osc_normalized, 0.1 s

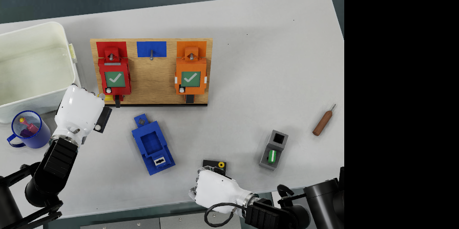R 289 -113 40, -1 0 -100, 20 98 0, 75, tips -69 104 178, -72 194 188, -67 123 143, -86 121 132, -107 126 124. L 450 148 184, 21 -11 -97, 87 -44 24, 58, tips 29 101 191, 31 191 199, 40 128 150, 61 130 141, 81 136 135. Camera 92 -1 1117, 35 -3 -94, -8 -100 0

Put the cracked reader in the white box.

[0.000, 0.000, 0.000, 0.000, 0.000, 0.000, -0.78, 0.000, 0.000, 0.000, 0.000, 0.000, 0.000, 0.000, 0.000, 0.000, 0.000, 0.000, 0.000, 0.000, 0.000, 0.000, 0.097, 0.112, -0.001, -0.051, -0.011, 0.127, 0.14, 0.000, 0.000, 0.000, 0.000, 0.000, 0.000, 0.000, 0.000, 0.000, 0.000, 0.000, 0.000, 0.000, 0.000, 0.000]
